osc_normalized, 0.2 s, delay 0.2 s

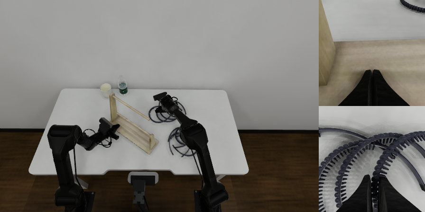R 523 -120 34, 35 -6 -93, 31 -93 18, 8. L 412 183 21, 71 -55 -44, -61 -79 0, 0. Camera -104 -50 982, 57 -2 -82, -1 -100 2

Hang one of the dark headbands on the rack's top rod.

[-0.025, -0.007, 0.119, 0.030, 0.002, -0.003, 1.00, 0.000, 0.000, 0.002, -0.008, 0.003, 0.008, 1.00]
